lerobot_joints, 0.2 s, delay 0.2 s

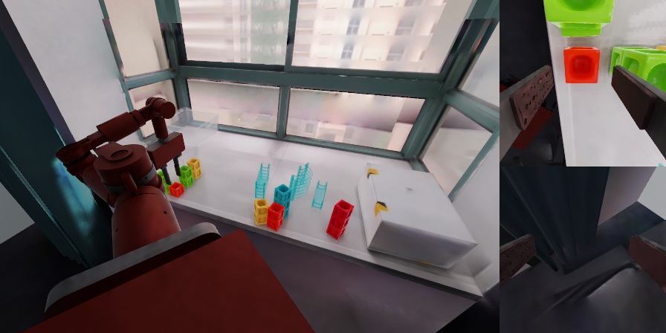R joints 113 -77 -85 -78 17 53 -9, 613 -405 -99, 76 1 -65, 1 -100 0, 94. L joints -4 -23 -9 -95 -90 102 -109, 157 787 88, 1 0 -100, 79 61 1, 56. Torso joints 480. Base. Head 58 33. Camera 78 45 589, 43 71 -55, 86 -52 0
{"right_j1.pos": 112.5, "right_j2.pos": -77.3, "right_j3.pos": -85.4, "right_j4.pos": -78.3, "right_j5.pos": 17.2, "right_j6.pos": 53.0, "right_j7.pos": -9.4, "right_grip.pos": 100, "left_j1.pos": -4.2, "left_j2.pos": -23.3, "left_j3.pos": -8.7, "left_j4.pos": -95.2, "left_j5.pos": -89.5, "left_j6.pos": 102.0, "left_j7.pos": -109.3, "left_grip.pos": 60, "t1.pos": 480.0, "forward.pos": 0.0, "left.pos": 0.0, "turn_left.pos": 0.0, "pan.pos": 58.4, "tilt.pos": 32.8}

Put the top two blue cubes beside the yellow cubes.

{"right_j1.pos": 112.5, "right_j2.pos": -77.3, "right_j3.pos": -85.4, "right_j4.pos": -78.3, "right_j5.pos": 17.2, "right_j6.pos": 53.0, "right_j7.pos": -9.4, "right_grip.pos": 100, "left_j1.pos": -4.2, "left_j2.pos": -21.5, "left_j3.pos": -13.9, "left_j4.pos": -93.6, "left_j5.pos": -89.6, "left_j6.pos": 107.3, "left_j7.pos": -109.3, "left_grip.pos": 74, "t1.pos": 480.0, "forward.pos": 0.0, "left.pos": 0.0, "turn_left.pos": 0.0, "pan.pos": 58.2, "tilt.pos": 32.8}
